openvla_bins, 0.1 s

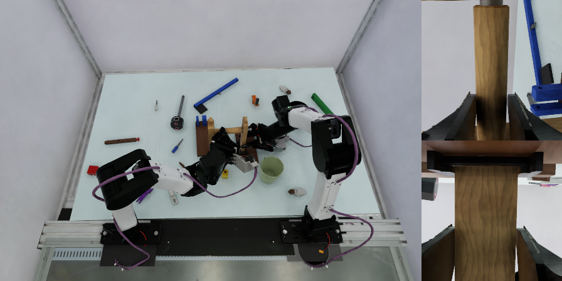R 129 3 1028, -67 41 62, 7 87 -50, 40. L 47 -26 949, 45 -70 56, 4 64 76, 22. Camera 961, -3 -50 -87

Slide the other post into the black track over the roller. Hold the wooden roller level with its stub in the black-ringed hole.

126 128 127 128 127 128 0 128 128 128 128 128 128 0
